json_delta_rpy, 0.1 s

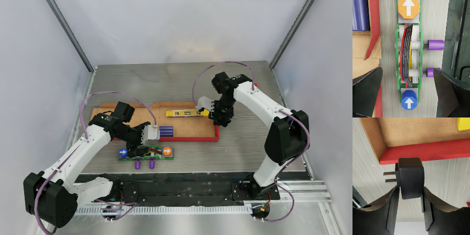R 294 -187 114, -2 14 -99, 99 -15 -4, 31. L 174 173 116, -1 -56 -83, -100 -1 1, 80. Camera -112 24 853, 50 1 -87, -1 -100 -2

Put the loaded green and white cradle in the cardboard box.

{"right": {"position": {"x": 1.1, "y": 7.3, "z": -2.1}, "rotation": {"roll": 0.2, "pitch": -0.1, "yaw": 1.0}, "grip": 0.00}}
